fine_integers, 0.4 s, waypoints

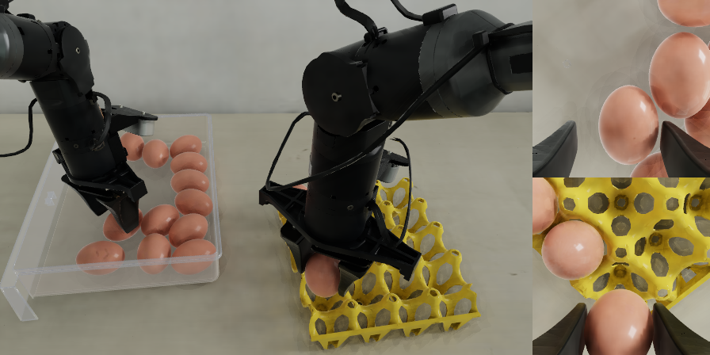R 292 -66 85, 0 1 -100, -60 -80 0, 42. L 416 198 48, -8 -10 -99, -60 -79 13, 56. Camera 14 3 457, 75 -1 -66, -1 -100 1
29153,-6640,8540,-29786,9866,78,4227,41574,19834,4755,28578,-9619,-703,5554

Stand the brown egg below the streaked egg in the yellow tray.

29299,-6876,6330,-29673,9856,-166,3869,41762,19537,2952,28534,-9638,-587,5496
